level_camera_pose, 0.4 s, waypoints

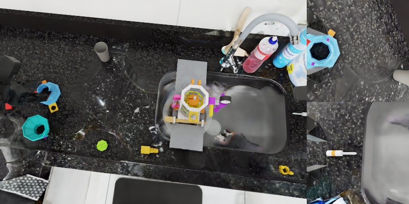R 609 823 232, 25 97 -2, 6 1 100, 48. L -429 829 320, 28 86 43, 82 2 -57, 62. Camera 884, 0 95 31, 100 0 0
R652706308525597498506501600048 L393707330528586543582502443062

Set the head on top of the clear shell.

L393708330528586543582502443064
